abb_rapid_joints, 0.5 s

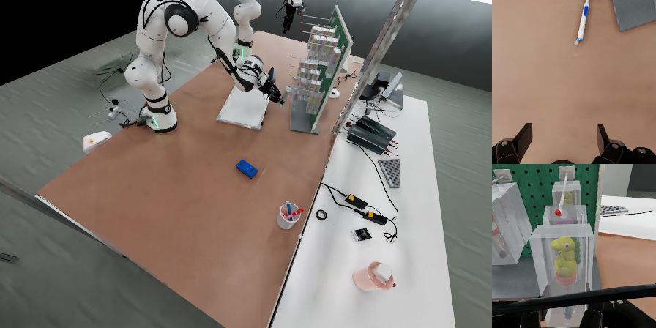R joints 17 27 19 -113 -135 156 139, 597 -118 169, 79 28 -54, 33 -94 0, 45. L joints -19 -37 12 -149 9 113 -14, 354 500 317, 0 0 -100, 1 -100 0, 76. Camera 851 -1152 876, -24 55 -80, 88 47 6
T_ROB_R: MoveAbsJ [17.2,27.3,18.6,-113.4,-135.2,156.4,138.7], vmax, fine, tool0;
T_ROB_R: g_MoveTo 45.5;
T_ROB_L: MoveAbsJ [-19.3,-37.2,11.7,-149.4,8.8,112.7,-14.1], vmax, fine, tool0;
T_ROB_L: g_MoveTo 75.8;

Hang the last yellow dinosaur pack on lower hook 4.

T_ROB_R: MoveAbsJ [17.4,34.4,19.3,-106.1,-143.7,150.3,142.7], vmax, fine, tool0;
T_ROB_R: g_MoveTo 5.2;
T_ROB_L: g_MoveTo 75.9;
